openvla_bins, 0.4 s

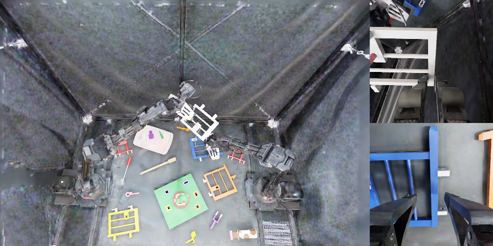R 139 176 1264, -3 47 88, 16 87 -46, 38. L 34 -72 1036, 55 -6 83, -69 -60 41, 9. Camera 1249, 3 -44 -90

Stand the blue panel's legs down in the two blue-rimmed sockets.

128 132 134 128 128 128 147 128 128 128 128 128 128 0
